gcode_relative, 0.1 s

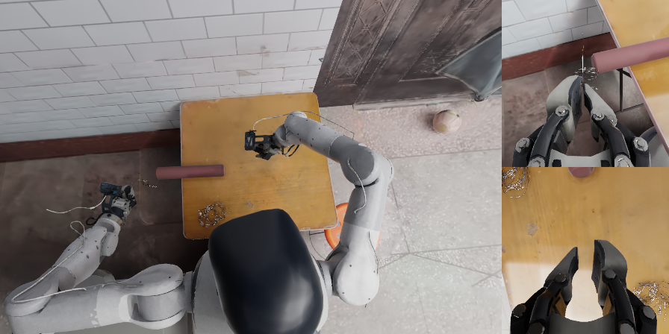R 476 -50 168, -4 56 -83, 98 -12 -13, 15. L 374 460 180, 85 -24 -47, -27 -96 0, 1. Camera 55 3 1327, 30 -2 -95, -9 -100 -1

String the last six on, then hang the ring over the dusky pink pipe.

T1 G91 G1 X0.0 Y0.0 Z0.0 A0.0 B0.0 C0.0 S16.5
T2 G91 G1 X5.9 Y2.4 Z-14.4 A0.0 B-0.1 C1.3 S0.0
